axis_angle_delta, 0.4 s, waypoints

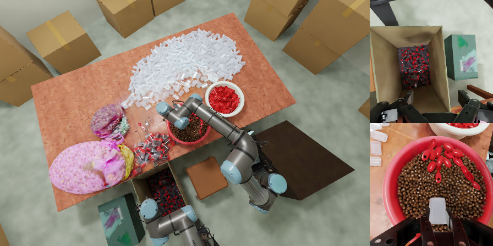R 724 -109 164, -16 -20 -97, -98 -5 17, 35. L 438 370 217, 8 19 -98, 37 91 21, 87. Camera 419 96 1349, 22 -19 -96, -66 -75 0

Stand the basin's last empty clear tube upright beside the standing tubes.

right position: 3.5 1.3 6.2; rotation: 0.89 -0.16 -0.43 25.5; gripper: 1.2
left position: 0.0 0.0 0.0; gripper: 8.8
